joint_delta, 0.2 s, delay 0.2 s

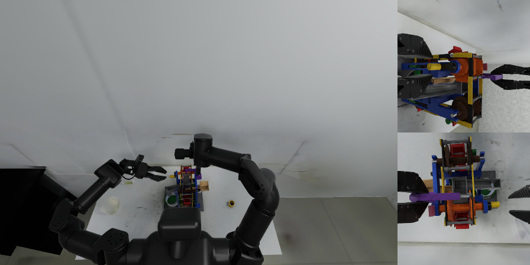R joints -153 -20 129 -105 -84 54 57, 408 -85 333, 0 0 -100, 100 -1 0, 16. L joints -60 72 -55 -110 56 23 -58, 427 127 257, 5 -87 -50, -100 -5 0, 32. Camera -91 -56 1232, 67 -3 -74, -2 -100 2

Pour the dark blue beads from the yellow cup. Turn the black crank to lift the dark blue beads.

R500500500500500500500531 L500500500500500500500501
